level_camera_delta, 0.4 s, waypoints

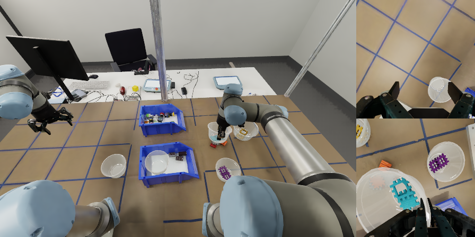R 229 683 476, -3 99 -13, -20 -13 -97, 7. L -568 552 438, -2 100 4, 82 0 58, 90. Camera 901, 0 74 68, 100 0 0

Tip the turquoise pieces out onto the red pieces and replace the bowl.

R502502498498501500499 L500500500
